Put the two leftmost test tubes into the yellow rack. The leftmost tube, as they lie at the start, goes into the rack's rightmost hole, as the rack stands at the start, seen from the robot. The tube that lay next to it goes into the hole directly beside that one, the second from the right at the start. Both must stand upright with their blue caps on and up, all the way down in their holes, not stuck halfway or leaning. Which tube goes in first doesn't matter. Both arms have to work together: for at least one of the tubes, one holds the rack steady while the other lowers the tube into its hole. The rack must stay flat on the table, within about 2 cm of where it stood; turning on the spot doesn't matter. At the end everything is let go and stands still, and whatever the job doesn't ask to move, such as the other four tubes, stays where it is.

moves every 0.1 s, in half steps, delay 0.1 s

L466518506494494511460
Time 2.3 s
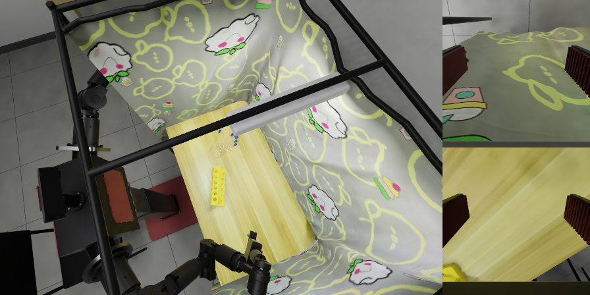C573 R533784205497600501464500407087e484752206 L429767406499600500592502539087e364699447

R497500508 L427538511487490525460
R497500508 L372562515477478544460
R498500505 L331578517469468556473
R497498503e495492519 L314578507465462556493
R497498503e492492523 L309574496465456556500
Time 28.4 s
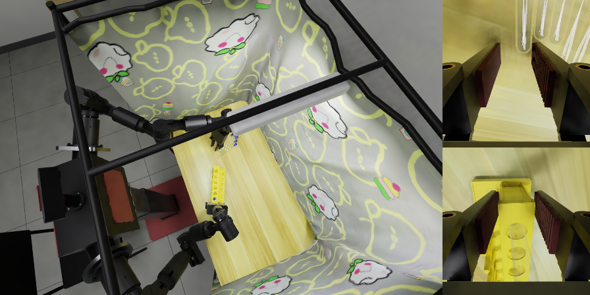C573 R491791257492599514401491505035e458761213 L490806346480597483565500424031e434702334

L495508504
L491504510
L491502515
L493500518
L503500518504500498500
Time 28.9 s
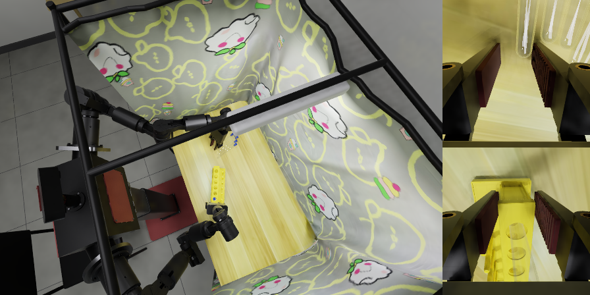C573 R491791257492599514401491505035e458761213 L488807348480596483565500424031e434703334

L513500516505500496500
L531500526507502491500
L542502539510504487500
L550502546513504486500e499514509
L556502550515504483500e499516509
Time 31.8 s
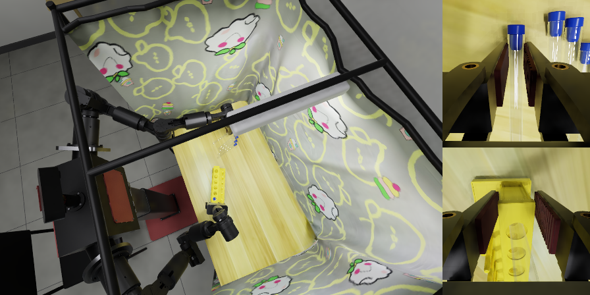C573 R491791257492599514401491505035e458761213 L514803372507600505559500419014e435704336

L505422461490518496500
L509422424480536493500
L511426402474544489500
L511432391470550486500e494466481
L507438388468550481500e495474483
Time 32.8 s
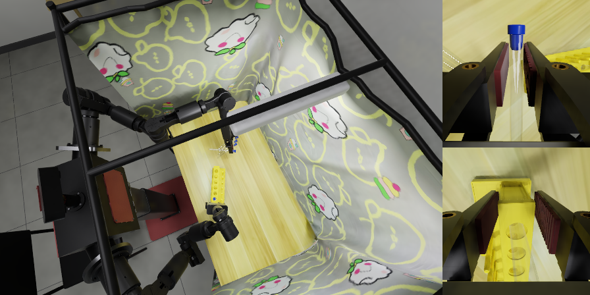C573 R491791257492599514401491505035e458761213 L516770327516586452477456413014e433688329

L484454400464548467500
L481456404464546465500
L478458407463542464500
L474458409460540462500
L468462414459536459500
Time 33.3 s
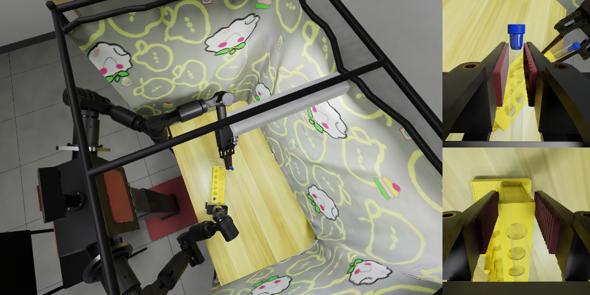C573 R491791257492599514401491505035e458761213 L511758300512559420428451452014e434688331

L463466418457532460500e508518518
L458474422454528459500e509526522
L455476425451526456500
L450488432452520457500
L446494438452514457500
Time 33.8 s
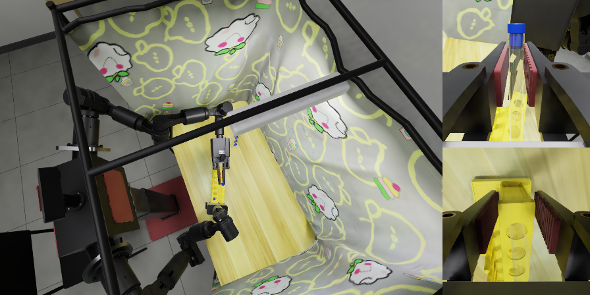C573 R491791257492599514401491505035e458761213 L499749277502513401402483496014e436697336

L457502455463506468500
L467504468472502479500e501532519
L482504484485500491500e505510517
L494498496
hold
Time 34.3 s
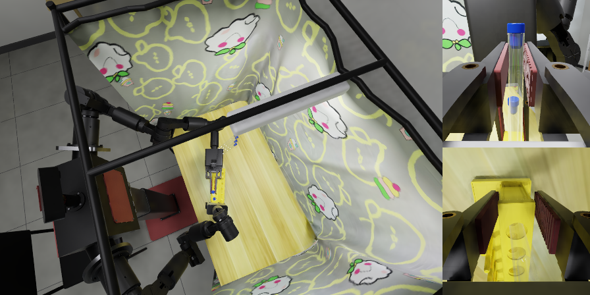C573 R491791257492599514401491505035e458761213 L491750269499491400400499501014e436707340

hold
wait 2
L503504503e500504504
L505514507500496500500e500508506
L505516507e499506503
L502508504e499504503
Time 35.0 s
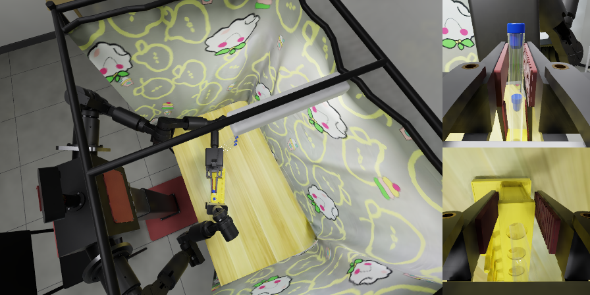C573 R491791257492599514401491505035e458761213 L492752270500492400400500500014e436707340

hold
hold
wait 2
L501506502e500504500
L499518503500498500500e499512503
L499522503e499512503
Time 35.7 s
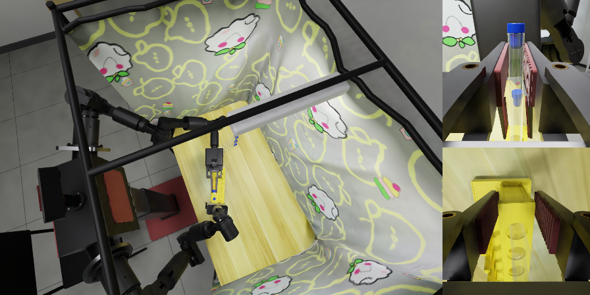C573 R491791257492599514401491505035e458761213 L492753271501492400400500499014e436708341

L501512502e498506501
L498504501
hold
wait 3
L500520500500496500500e497510499
L500554500500492500500e492534506
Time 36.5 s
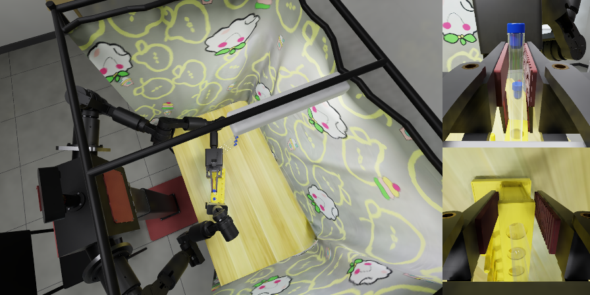C573 R491791257492599514401491505035e458761213 L492755271502491400400500498014e436710341

L498560501500492500500e491540508
L497534499e495522504
L500510500
hold
hold
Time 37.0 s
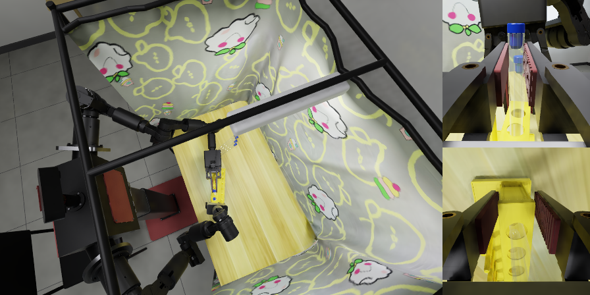C573 R491791257492599514401491505035e458761213 L492764271506492401400500494014e434716343

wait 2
L500518500500496500500e496510500
L502554499500490500500e487534501
L502564499501488502500e484542504
L498536501501494502500e492522501
L498510501
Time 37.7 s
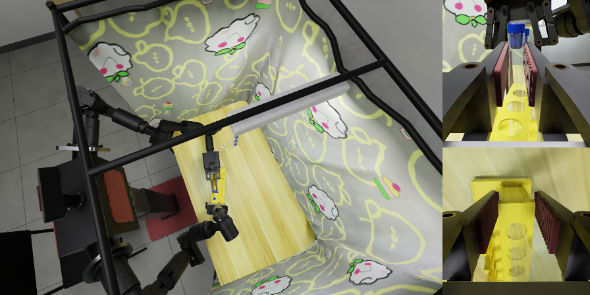C573 R491791257492599514401491506035e458761213 L493773272512492401401499488014e433721343

hold
hold
hold
hold
R500500500500502500523 L500500500500500500519
R500500500500500500523 L501500502500500500519
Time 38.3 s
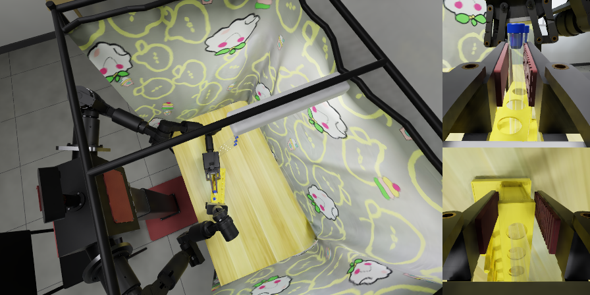C573 R491791257492599514401491506039e459760213 L493773271512492401401499488017e433721343

R501488497500500500518e531498485 L499494507500500500515
R503476497e543494484 L497486514e516472513
R508462494 L497474523e520462517
R508452494 L500458526497500497500
R506458498 L499464524
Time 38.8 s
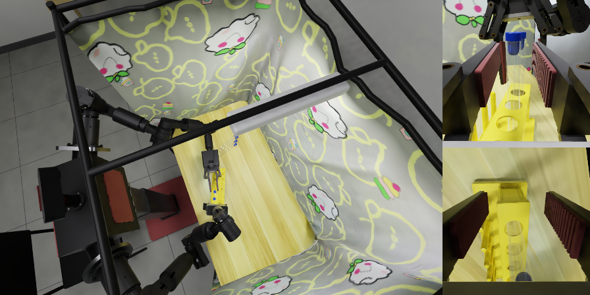C573 R491785255490599513401490505056e465759212 L492769275512491401401500488031e435716345

R506468498e536484498 L499470522
R504484498e529492492 L501484513e508482514
R506494498 L502494504e507492517
R501498502
hold
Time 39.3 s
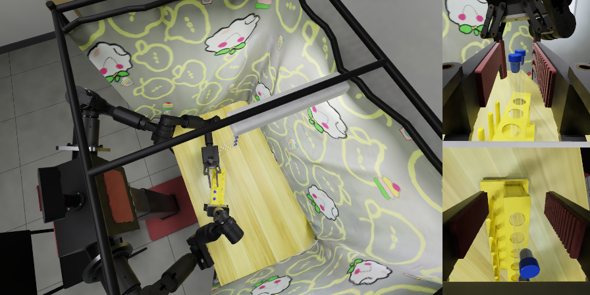C573 R492780255491599513401490506056e470757212 L492765278512491401401501488031e437712346

hold
hold
hold
hold
hold
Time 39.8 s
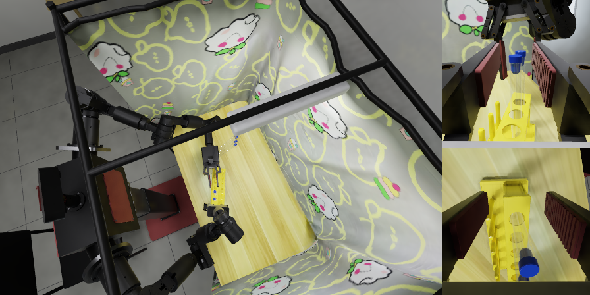C573 R492780255491599513401490506056e470756212 L492765278512491401401501488031e437712346

hold
hold
hold
hold
hold
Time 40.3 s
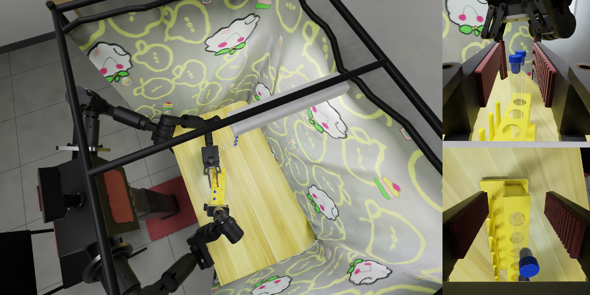C573 R492780255491599513401490506056e470756212 L492765278512491401401501488031e437712346

hold
hold
hold
hold
hold
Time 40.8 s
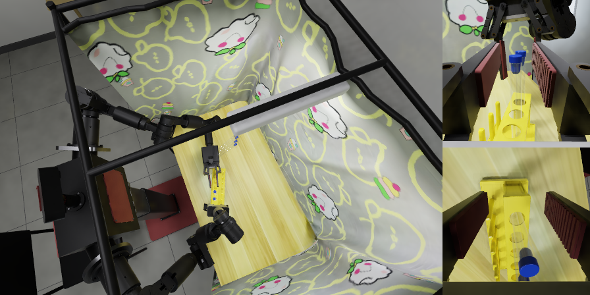C573 R492780255491599513401490506056e470756212 L492765278512491401401501488031e437712346

done
